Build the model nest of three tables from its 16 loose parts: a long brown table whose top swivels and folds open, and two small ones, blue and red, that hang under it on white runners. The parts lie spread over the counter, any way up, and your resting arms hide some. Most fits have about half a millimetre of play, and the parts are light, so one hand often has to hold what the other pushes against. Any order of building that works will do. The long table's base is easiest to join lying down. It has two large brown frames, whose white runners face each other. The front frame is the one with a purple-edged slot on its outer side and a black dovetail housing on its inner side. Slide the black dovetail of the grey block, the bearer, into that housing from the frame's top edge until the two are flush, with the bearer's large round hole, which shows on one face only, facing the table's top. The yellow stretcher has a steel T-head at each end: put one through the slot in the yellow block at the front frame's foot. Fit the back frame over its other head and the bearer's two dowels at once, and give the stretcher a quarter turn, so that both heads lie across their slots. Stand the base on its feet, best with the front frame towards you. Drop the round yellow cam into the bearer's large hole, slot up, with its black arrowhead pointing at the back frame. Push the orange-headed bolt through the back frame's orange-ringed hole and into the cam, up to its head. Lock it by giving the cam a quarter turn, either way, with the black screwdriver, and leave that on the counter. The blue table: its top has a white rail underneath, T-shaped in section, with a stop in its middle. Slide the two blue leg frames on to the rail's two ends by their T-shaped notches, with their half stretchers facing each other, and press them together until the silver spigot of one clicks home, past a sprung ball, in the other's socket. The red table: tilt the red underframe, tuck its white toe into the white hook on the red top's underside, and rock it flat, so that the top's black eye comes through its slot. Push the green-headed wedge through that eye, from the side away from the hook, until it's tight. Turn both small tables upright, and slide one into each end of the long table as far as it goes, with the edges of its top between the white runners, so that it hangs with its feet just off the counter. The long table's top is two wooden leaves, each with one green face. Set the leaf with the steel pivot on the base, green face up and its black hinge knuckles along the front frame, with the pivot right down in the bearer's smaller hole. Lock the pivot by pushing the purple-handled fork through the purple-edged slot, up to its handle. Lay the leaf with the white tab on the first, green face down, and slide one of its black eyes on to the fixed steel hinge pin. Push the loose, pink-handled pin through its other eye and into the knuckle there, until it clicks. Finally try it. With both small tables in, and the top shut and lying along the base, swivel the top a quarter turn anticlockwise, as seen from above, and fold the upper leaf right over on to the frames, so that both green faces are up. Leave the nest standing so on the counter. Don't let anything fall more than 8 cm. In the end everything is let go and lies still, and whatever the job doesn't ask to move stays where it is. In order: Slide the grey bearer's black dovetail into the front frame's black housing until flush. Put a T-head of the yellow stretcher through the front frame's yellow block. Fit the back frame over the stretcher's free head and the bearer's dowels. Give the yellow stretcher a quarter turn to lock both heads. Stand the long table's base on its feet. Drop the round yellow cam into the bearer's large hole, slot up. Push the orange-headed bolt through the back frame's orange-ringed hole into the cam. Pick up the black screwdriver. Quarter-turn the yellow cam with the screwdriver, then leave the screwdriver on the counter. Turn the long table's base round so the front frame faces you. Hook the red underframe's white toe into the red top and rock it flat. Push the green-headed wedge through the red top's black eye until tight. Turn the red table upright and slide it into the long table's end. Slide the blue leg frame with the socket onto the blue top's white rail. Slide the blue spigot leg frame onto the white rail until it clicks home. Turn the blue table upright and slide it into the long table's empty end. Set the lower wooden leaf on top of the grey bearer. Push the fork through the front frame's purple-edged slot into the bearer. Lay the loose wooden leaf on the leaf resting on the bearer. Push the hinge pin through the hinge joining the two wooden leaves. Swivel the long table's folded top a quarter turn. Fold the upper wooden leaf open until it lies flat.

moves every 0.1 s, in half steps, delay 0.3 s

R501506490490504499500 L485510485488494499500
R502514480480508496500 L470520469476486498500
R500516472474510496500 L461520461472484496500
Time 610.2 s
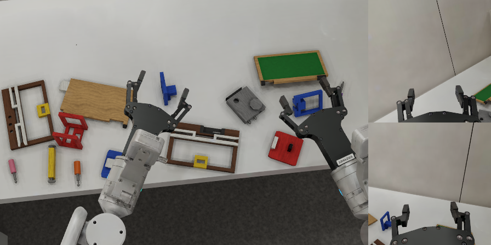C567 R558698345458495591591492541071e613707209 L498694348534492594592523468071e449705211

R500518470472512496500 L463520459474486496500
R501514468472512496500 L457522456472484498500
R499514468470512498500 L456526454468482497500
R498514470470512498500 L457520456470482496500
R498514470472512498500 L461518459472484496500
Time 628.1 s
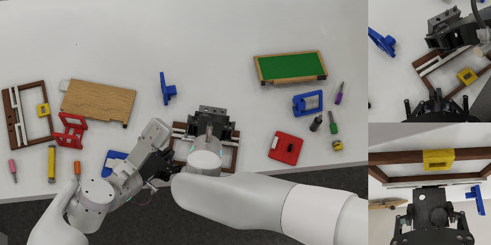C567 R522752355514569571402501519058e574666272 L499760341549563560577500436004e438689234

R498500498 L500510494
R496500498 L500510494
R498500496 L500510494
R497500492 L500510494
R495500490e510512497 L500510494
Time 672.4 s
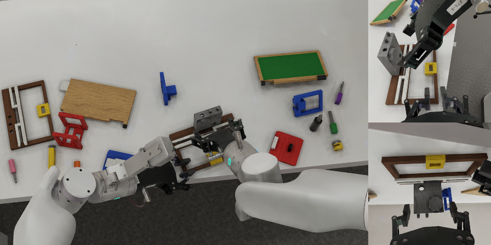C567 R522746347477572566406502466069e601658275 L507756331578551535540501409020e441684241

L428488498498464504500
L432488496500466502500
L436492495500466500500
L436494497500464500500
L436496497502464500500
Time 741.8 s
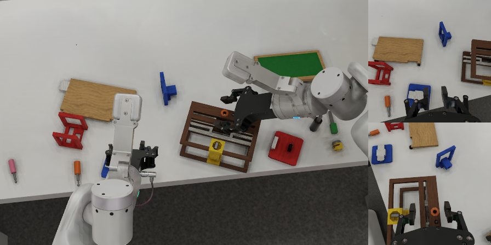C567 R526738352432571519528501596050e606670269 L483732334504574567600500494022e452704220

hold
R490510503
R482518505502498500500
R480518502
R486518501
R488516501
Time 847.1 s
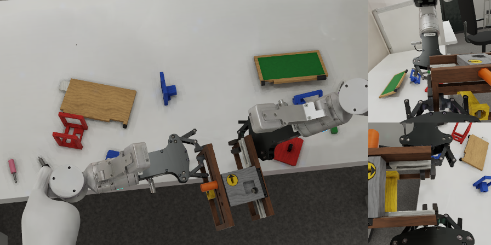C567 R530734332424564490474484595009e613661270 L519726329597505525524515404009e451689243

hold
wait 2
L492500497
L482500497
L459500491
L439500485
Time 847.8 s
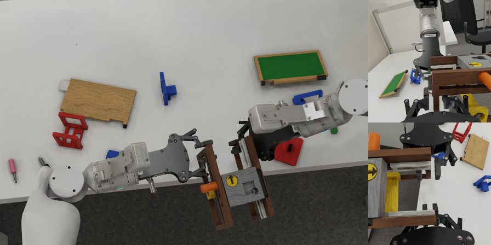C567 R530734332424564490474484595009e613661270 L519726329597504525524515404021e450689243

R521498510489504489492 L457502490
R540494521480508478492 L484504497
R542488527482516478492 L498504498
R538488521484524479492 L498504498e490490503
R539494511486528481492 Le490490503
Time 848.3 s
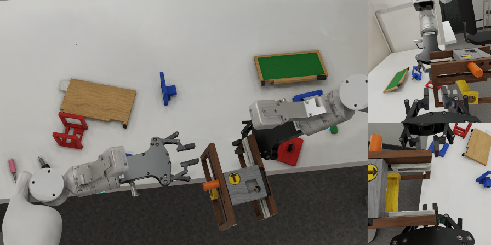C567 R533734333427568488476491597009e613660271 L511725327597504525524515404021e446688241

R537494509491530485492 L496508498
R534496503493532487492
R532498501495534488492
R528498498497534490492
R526498498499534492492
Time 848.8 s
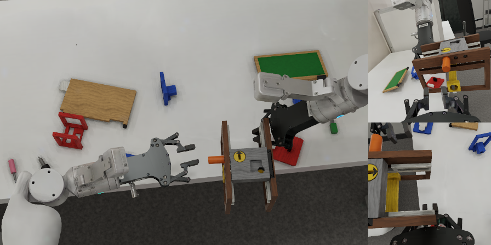C567 R542733337437578495499506600009e617655270 L511725327597505525524515404021e446687242

R524500498498534494492
R521504494498534494492
R519508493500534494492 Le490490503
R517508491502536496492 Le490488505
R515510491502536498492 L500504498
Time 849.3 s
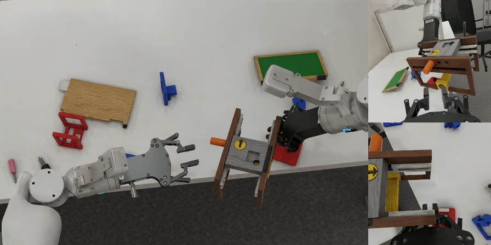C567 R549733338446583512532507594009e627653265 L511726327597504525524514404021e445687242

R513514491502534500492
R511516491504534500492
R509518491504536500492
R505522488506534502492
R501524490506534502492
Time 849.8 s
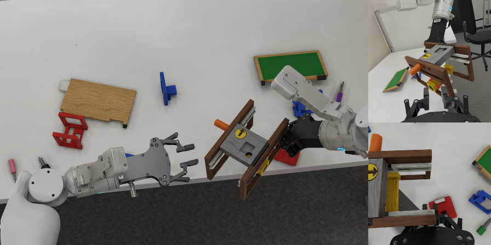C567 R553734338455583532562503579009e634658258 L511726327597505525524515404021e445686243

R497530492506534504492
R488530495507532507492
R476544496507532507492
R466550501507532507492 Le492490503
R472538496504518504492 Le492490503
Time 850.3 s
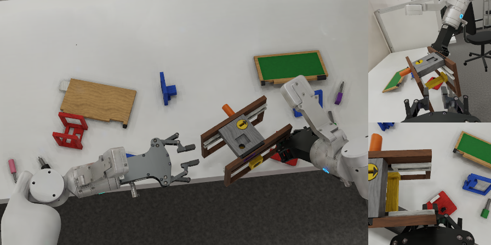C567 R555739338467580551584500554009e634668253 L511726327597504525524514404021e445686243

R474530498500506502492 L498504498
R479524510500504500492
R475524508
R479520506500502500492
R484518505
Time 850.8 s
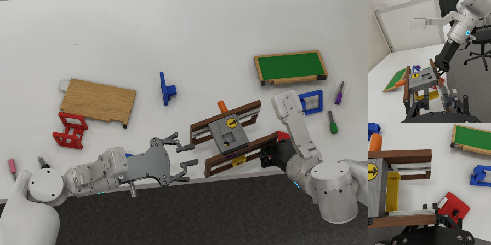C567 R549748339475576560593501538009e628677253 L511726327597505525524515404021e444685244

R488514505500502500492
R490512503
R490512503
R490512503500502498492
R490512503
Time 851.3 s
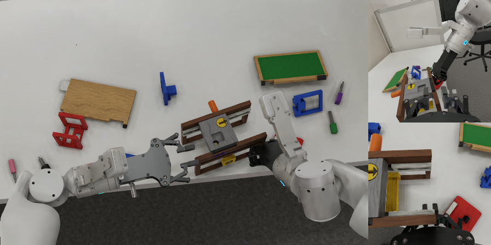C567 R545752341476577560593501536009e622679255 L511726327597504525524514404021e444684244

R492508501 Le494492503
R498504500 Le494492503
L500504498
hold
hold
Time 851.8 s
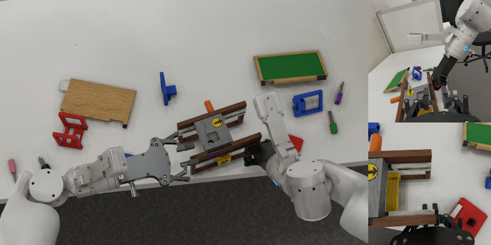C567 R543754342477577560594500535009e620681256 L511725327597504525524514404021e444684244

hold
hold
hold
hold
hold
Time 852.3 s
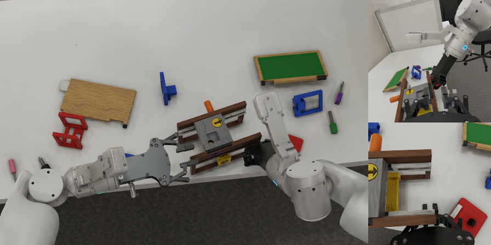C567 R543754342477577560594500535009e620681256 L511726327597505525524514404021e444683244

R498506500502498502492
R498510502502496504492
R504516502502496504492
R506514502
R506512500
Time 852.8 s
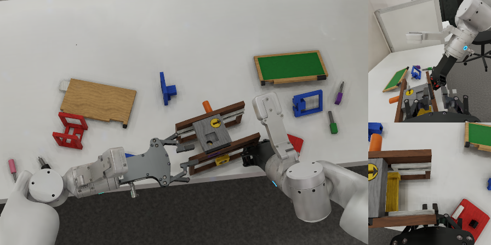C567 R542755342475576560593501536009e620681256 L511726327597504525524515404021e444683244

R504506500
hold
hold
hold
R500500500500502500514
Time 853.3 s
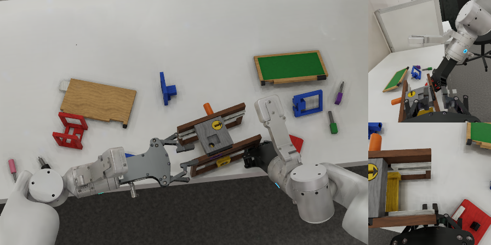C567 R543757342474575561593502538009e620681255 L511726327597504525524515404021e444683244

R500500500500502500514
R500500500498500500511
hold
hold
hold
hold
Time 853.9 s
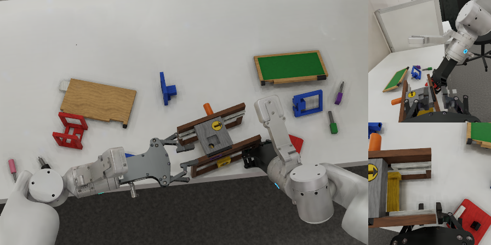C567 R543757342474575560593503537021e620681255 L511726327597504525524515404021e444683244

R502494494
R505488490
R510472477
R515458463
R512472475
R507492491
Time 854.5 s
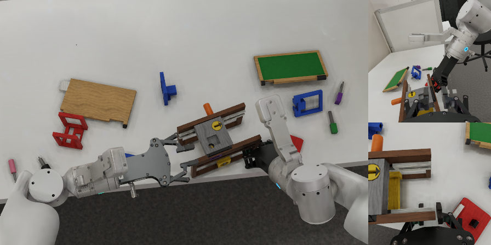C567 R543755341474575560593503537021e621681255 L511726327597504525524515404021e444683244

R502502496
hold
hold
L474512504494486503540
L445524510489474507540
L452526498491482507532
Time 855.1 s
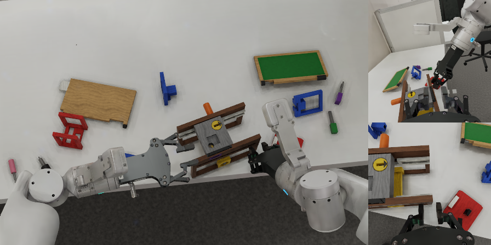C567 R545750337474575560593503537021e626679253 L511726327597504525524515404021e443683244

L456526498491482507513
L445530506487476507500
L452526500490482505500
L456524498492482505500
L444530503490474505500
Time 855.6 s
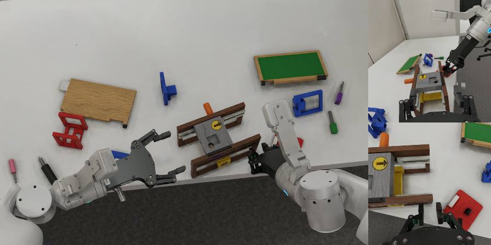C567 R545750337474575560593503537021e626679253 L500730330590511542541510410065e434682237

L454526498492482505500
L458526499492482503500
L443528505492472503500
L454524500492480503500
L456522500492480503500
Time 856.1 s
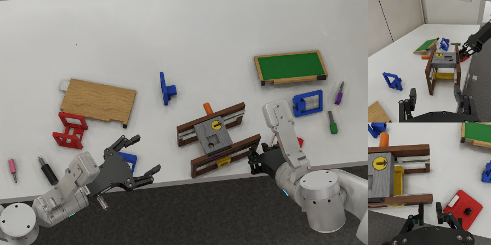C567 R545750337474575560593503537021e626679253 L488736332580519558558505418065e427680230

L441526509492472503500
L454522502494480503500
L456520502494480502500
L443526507494472502500
L456522502494480502500
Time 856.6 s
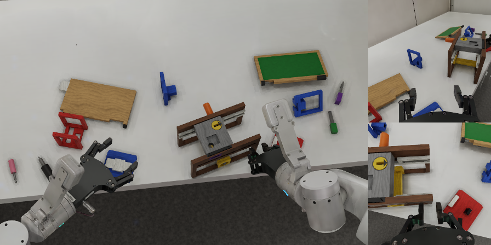C567 R545750337474575560593503537021e626679253 L475742334565525572574502433065e423679224

L458522503494480502500
L439524509494470502500
L456522500496480502500e499510482
L460520501496482502500e503512484
L454522504496478500500
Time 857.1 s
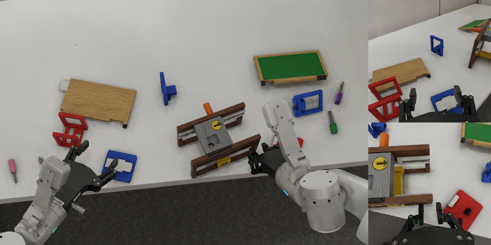C567 R545750337474575560593503537021e626679253 L462747336547530583587500450065e421679221

L458522503496478500500
L478514502498488500500
L484510501498492500500
L480510502498488500500
L478512502498488500500
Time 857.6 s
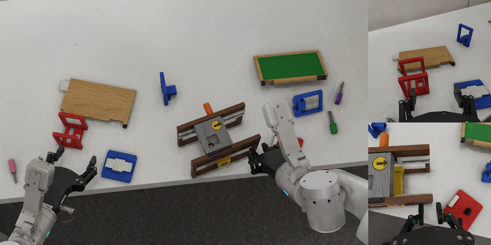C567 R545750337474575560593503537021e626679253 L451752337531533589594500467065e422681218

L486510501500492500500
L484508501500492500500
L486506501498494500500
L486506501498494500500
L486506503500492500500
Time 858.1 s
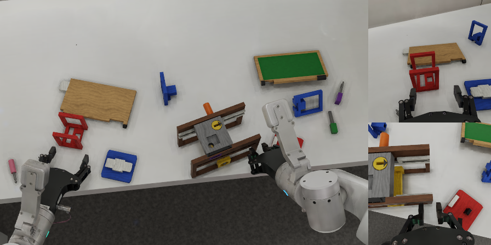C567 R545750337474575560593503537021e626679253 L447754338523534591597500475065e422683218

L490506501
L496504500
hold
hold
hold
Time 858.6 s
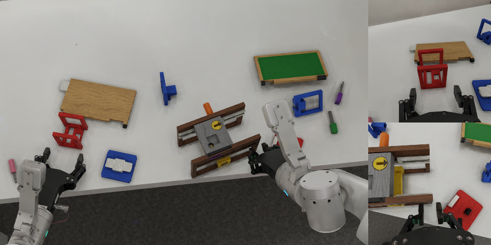C567 R545750337474575560593503537021e626679253 L443756338519534592598500480065e423683218

L505506510
L506510521
L508506525
L504504520
L503504516
L503504516
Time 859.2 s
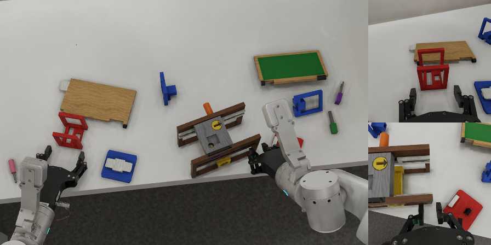C567 R545750337474575560593503537021e626679253 L444757341519534592598500480065e425685220

L503504516
L505504514
L503502512
L503502510
L502500506500500500460
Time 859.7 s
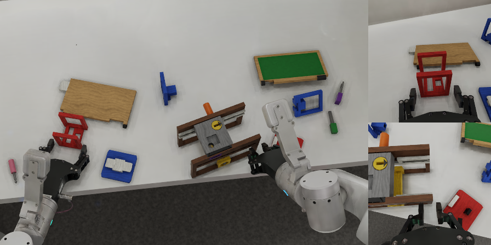C567 R545750337474575560593503537021e626679253 L445758345518534592598500481065e428686223

L502500502500500500460
L500500500500500500460
L500500500500500500460
L500498502500500500460
L500498502500500500460
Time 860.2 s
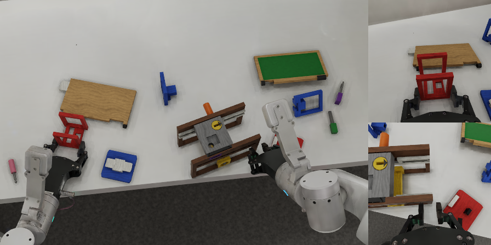C567 R545750337474575560593503537021e626679253 L445759346518534592598500481051e429687224

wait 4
R528490504500502500500 L510474495500500496490
R556480507502504500500 L521446490500502494490
R573474512502506498500 L521436486503502492490
R544482508 L511464489
R543480510502504500500 L523472488500500494490
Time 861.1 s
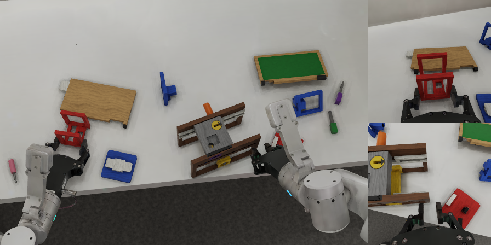C567 R548749337474576560593503537021e628678252 L447755346519534592598498480051e428686223

R553476508502504500500 L538462483501502490490
R573470512502506498500 L550450482503504488490
R544480508 L525474488500502494490
R543480510500504500500 L531478488501504492490
R554476506500504502500 L545470484501504490490
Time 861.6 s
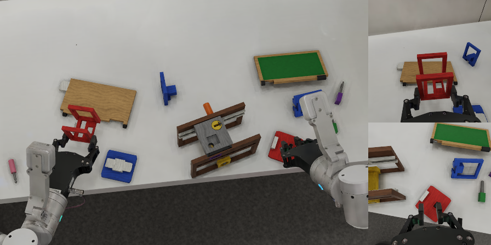C567 R562745338477575562594502533021e636673248 L455743343523530593597491478051e422681219

R573470512502506500500 L558462483501506488490
R546482508 L533480489500504494490
R543480510502504498500 L533484489500502494490
R553474508502504500500 L549480484499504492490
R571470512502506500500 L564472481499508490490
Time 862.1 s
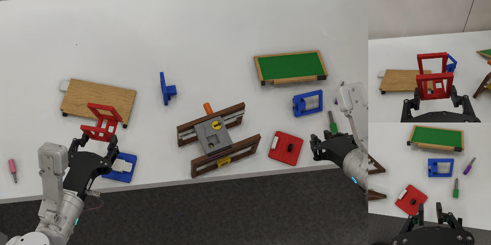C567 R576740340480575563596502529021e643667243 L466735340529527592595483474051e420680216

R546480508 L533484489500504494490
R544480508502504498500 L535488491498504494490e505512492
R555476509502504500500 L553484486499504492490
R571470512502506500500 L572478484499506488490
R548480508 L543490487498506494490
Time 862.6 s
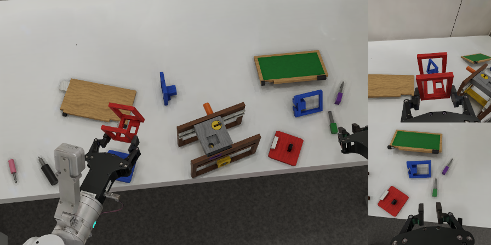C567 R588735341482575564597501526021e648662239 L477730337535525590593477470051e420680216

R520490506 L541492489498506494490
L557490487499506492490
L574488484499508490490
L576492484497508492490
L573494486497508492490
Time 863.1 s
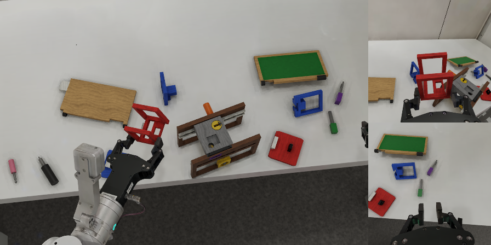C567 R598731342484575565597501523021e651658235 L490725335541523589589470466051e422683216

L575492486499508490490
L575498488497508492490
L577500488497508492490
L575500488497508492490
L573506490497508494490
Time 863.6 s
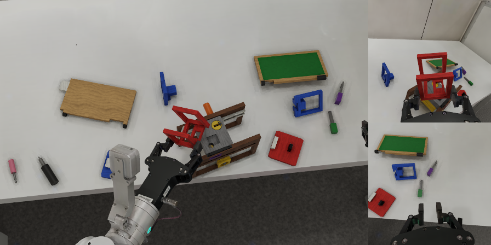C567 R598731342484574565597501523021e651658235 L509723332548520585584463461051e427687219

L573508492497508494490
L575510492495506494490e543530512
L573516494495506494490e547530510
L571522496495504492490
L569524496495504494490
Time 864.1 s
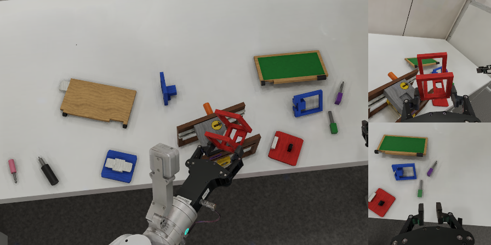C567 R598731342484574565597501523021e651658235 L528723330555519581579456457051e435693223

L571532496492504495490
L566538501492502495490
L566540505492502495490
L555548511492500495490
L545556516492496497490
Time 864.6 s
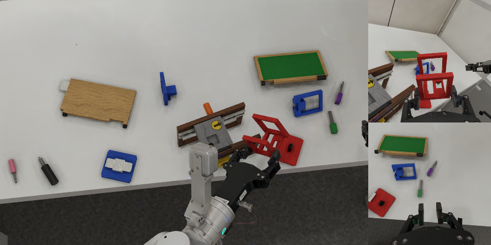C567 R598731342484574565597501523021e651658235 L545729330559520578575449457051e448699227

L535558515492494499490
L525536508
L511530509496496500490
L503532512
L501532512498496502490
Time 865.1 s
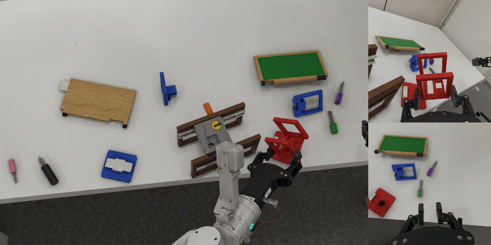C567 R598731342484574565597501523021e651658235 L556741333558524578574445462051e462702231

L499526512498494502490
L501520508
L502516506498498500490
L499514508498496500490
L501512508
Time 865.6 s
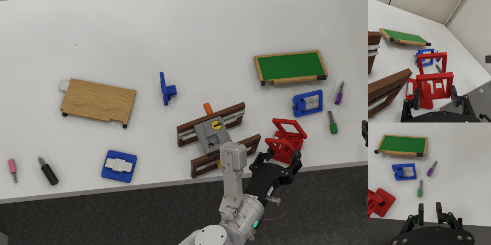C567 R598731342484574565597501523021e651658235 L557748336555526579576444466051e468703232

L502512506498498500490
L500512506
L500506504
hold
hold
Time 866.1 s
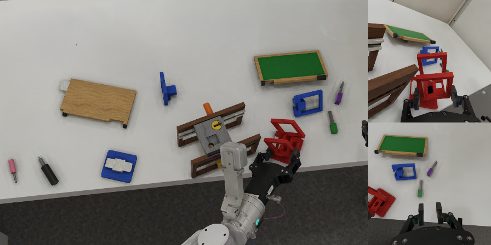C567 R598731342484574565597501523021e651658235 L558752337553527580576444468051e472703233

hold
L498504502
L498508502
L498508502
L498508502
L498508504500500504490
